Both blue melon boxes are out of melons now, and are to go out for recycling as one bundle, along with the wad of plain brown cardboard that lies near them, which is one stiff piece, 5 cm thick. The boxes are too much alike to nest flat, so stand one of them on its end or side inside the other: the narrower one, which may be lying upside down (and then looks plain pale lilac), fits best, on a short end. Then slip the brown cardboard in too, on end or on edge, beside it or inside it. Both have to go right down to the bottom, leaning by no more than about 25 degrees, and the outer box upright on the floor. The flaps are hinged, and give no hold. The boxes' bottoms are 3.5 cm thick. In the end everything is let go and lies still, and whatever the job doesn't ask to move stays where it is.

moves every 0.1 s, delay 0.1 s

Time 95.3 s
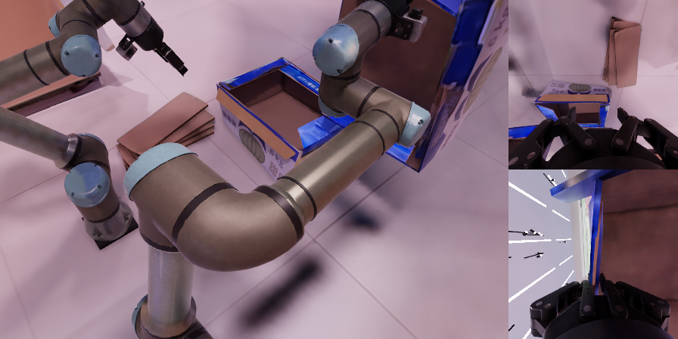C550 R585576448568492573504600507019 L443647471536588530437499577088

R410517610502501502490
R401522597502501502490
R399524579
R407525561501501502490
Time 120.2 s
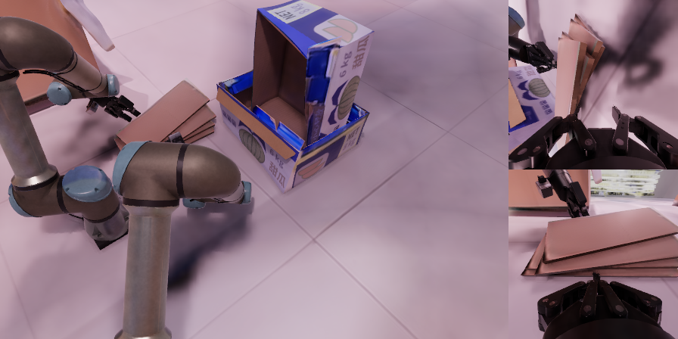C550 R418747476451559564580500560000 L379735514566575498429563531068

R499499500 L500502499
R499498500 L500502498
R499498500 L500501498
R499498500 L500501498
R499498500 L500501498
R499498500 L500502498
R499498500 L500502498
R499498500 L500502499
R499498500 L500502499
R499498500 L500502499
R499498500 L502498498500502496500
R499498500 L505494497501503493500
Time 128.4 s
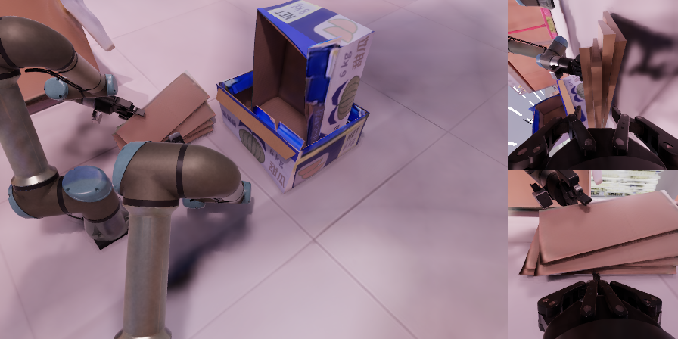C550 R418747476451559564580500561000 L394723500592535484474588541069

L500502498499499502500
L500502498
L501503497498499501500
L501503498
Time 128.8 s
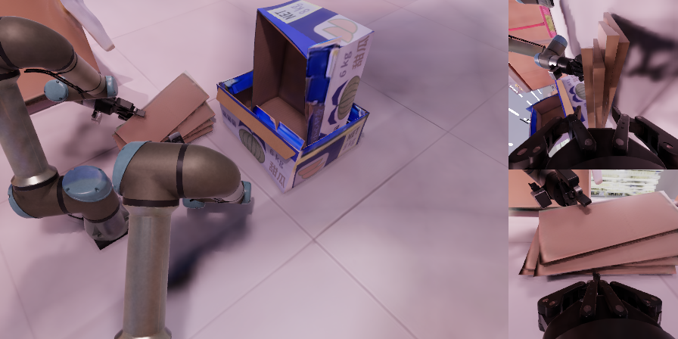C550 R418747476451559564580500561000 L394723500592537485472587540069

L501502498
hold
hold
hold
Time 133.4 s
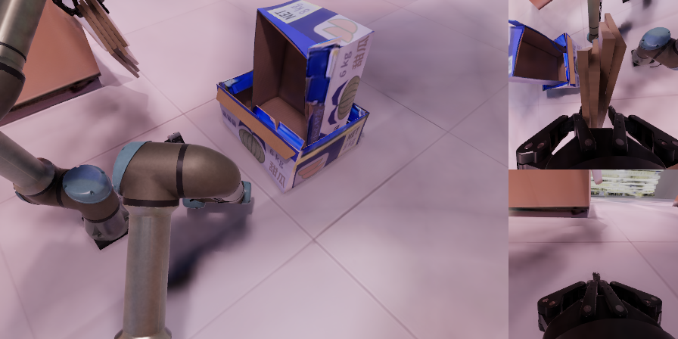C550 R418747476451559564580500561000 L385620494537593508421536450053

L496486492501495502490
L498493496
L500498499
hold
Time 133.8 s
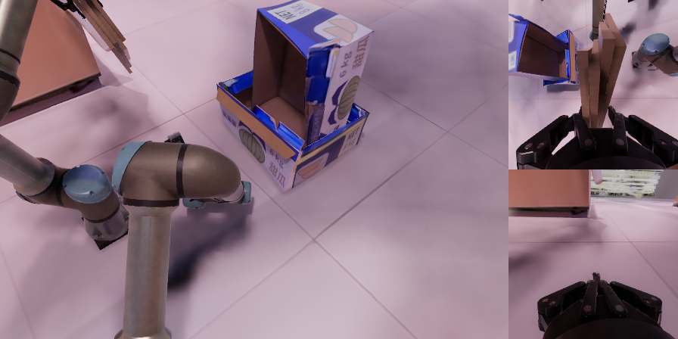C550 R418747476451559564580500561000 L384615491534593511424535445053

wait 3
L509500505499500498490
L535500514496501493490
L575502525491502487490
L615503529485504482490
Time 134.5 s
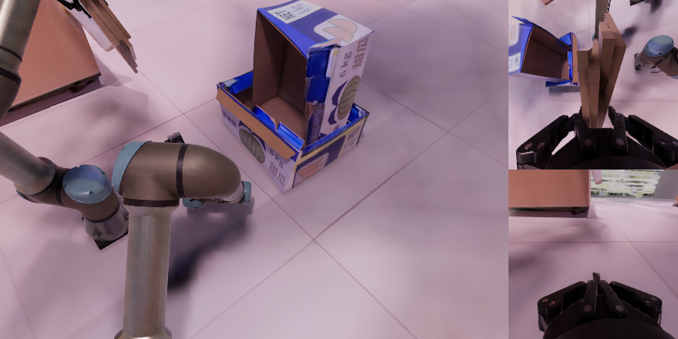C550 R418747476451559564580500561000 L395615495541591507426538444053

L646505523479505480490
L602503512485504487490
L612504500481505488490
L628504486477506489460
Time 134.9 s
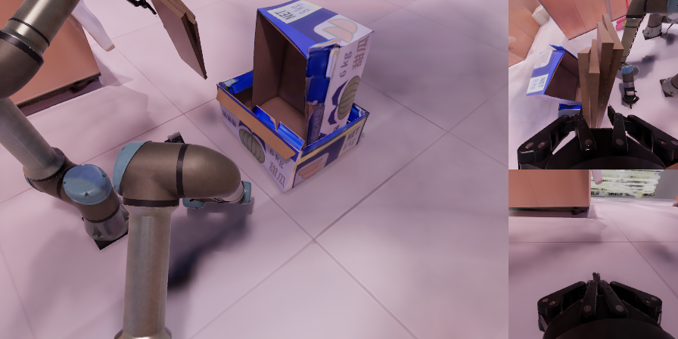C550 R418747476451559564580500561000 L433617501556582488430539440051

L615504485479506490460
L608505473478506493460
L607506462476507495490
L597506464478506496490
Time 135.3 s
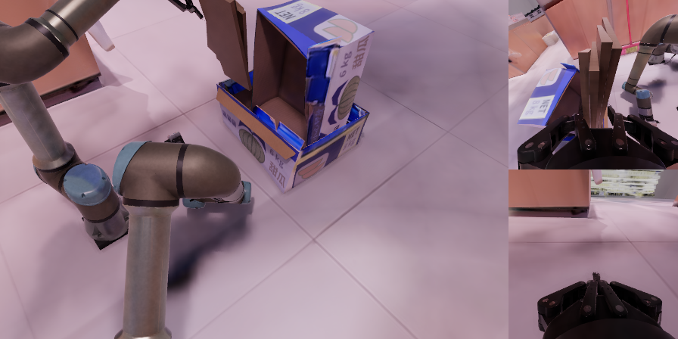C550 R418747476451559564580500561000 L474618494563568463430530436051

L577505463482506498490
L562504465484505499490
L563504462484506499490
L527502483493502500490
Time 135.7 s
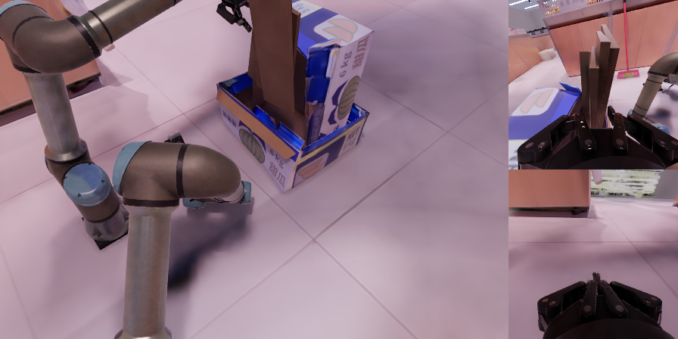C550 R418747476451559564580500561000 L504620479561555443425516436051

L507500496
hold
hold
hold
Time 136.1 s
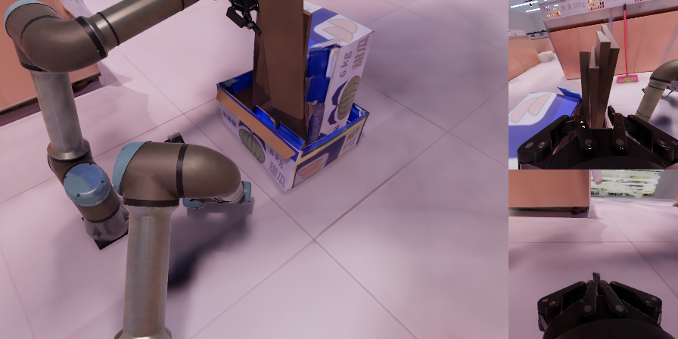C550 R418747476451559564580500561000 L508621477560553440424514436051

hold
L503520501497503500490
L508557503492508501490
L510573503490510501490
L506550503493507501490
L502516501498502500490
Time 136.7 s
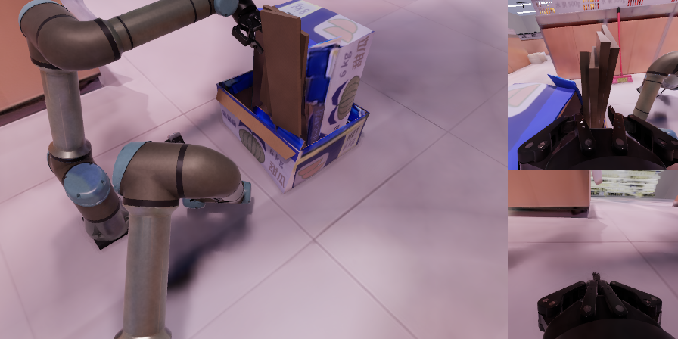C550 R418747476451559564580500561000 L511640477554547430419508443051

hold
hold
hold
hold
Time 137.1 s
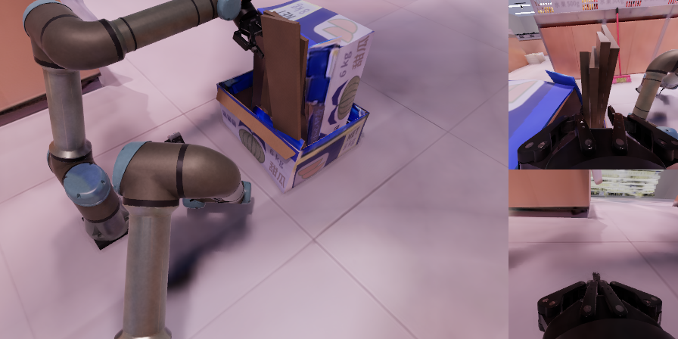C550 R418747476451559564580500561000 L511640478554547430419508442051

L502518502499500501490
L506557503499501502490
L509593503498502503490
L506589501499502503490
L503549500
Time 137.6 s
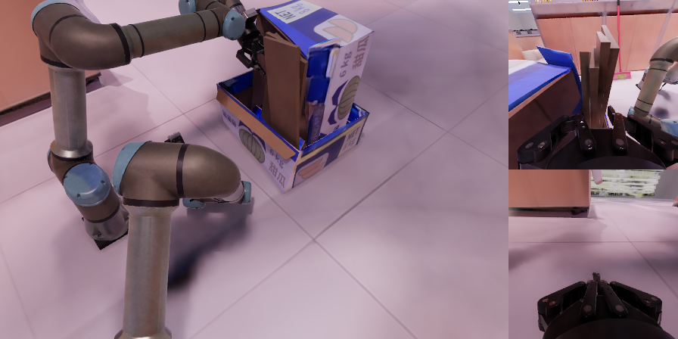C550 R418747476451559564580500561000 L513660478552548429418505443051

L500514500
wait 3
L501502500
L501504500
L501505500
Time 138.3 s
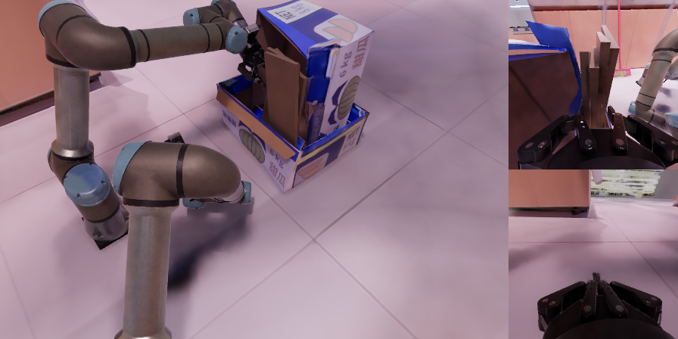C550 R418747476451559564580500561000 L513668478551548429417504444051

L500504500
L500503500
L500503500
L500504500
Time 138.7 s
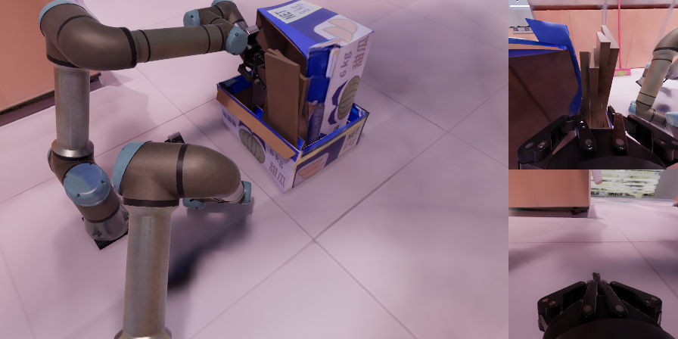C550 R418747476451559564580500561000 L513669478551548429417504444051

L500504500
L500504500
L500504500
L500504500
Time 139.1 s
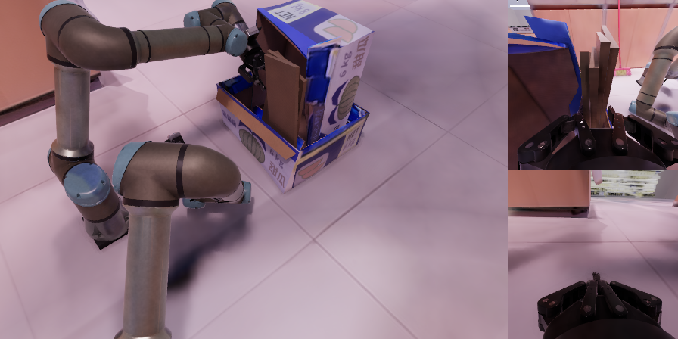C550 R418747476451559564580500561000 L513670478551548429417504444051

L500504500
L500504500
L500503500
hold
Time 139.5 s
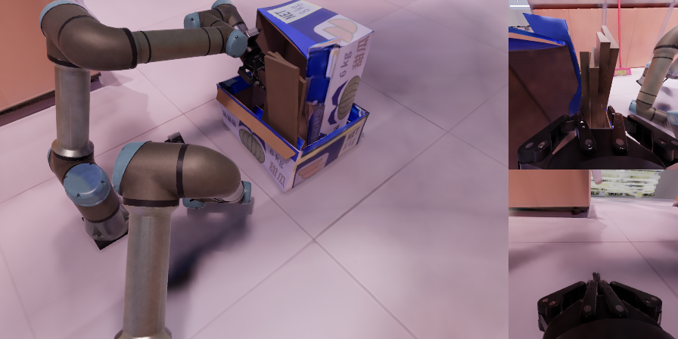C550 R418747476451559564580500561000 L513671478551548429417504444051

hold
hold
L500500500500500500524
L500500500500500500524
L500500500500500500524
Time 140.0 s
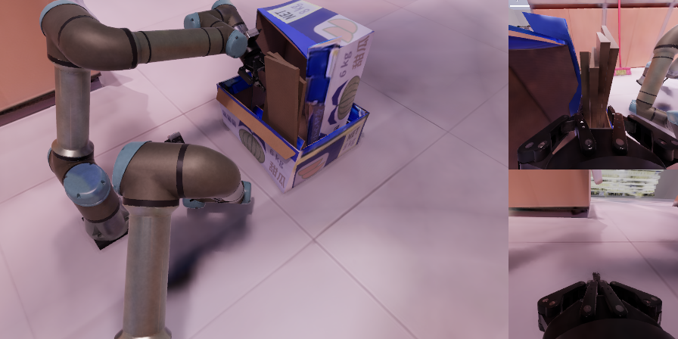C550 R418747476451559564580500561000 L513671478551548429417504444057

L500500500500500500519
L500500500500500500507
hold
hold
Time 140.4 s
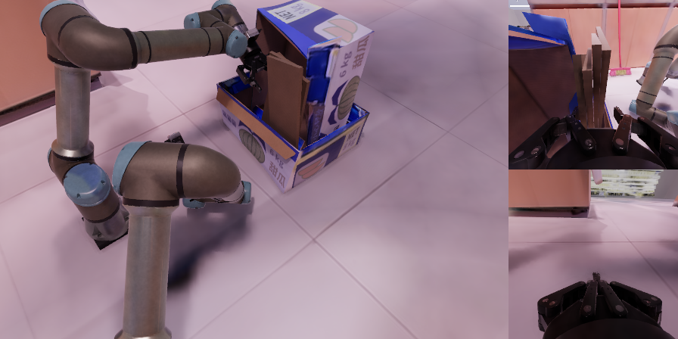C550 R418747476451559564580500561000 L513671478551548429417504444075

hold
hold
hold
hold
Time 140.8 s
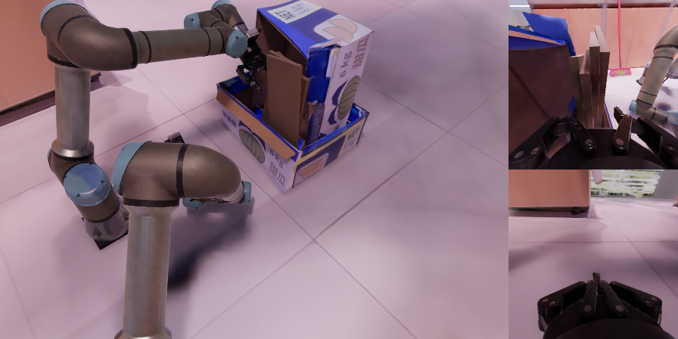C550 R418747476451559564580500561000 L513671478551548429417504444075

hold
hold
hold
hold
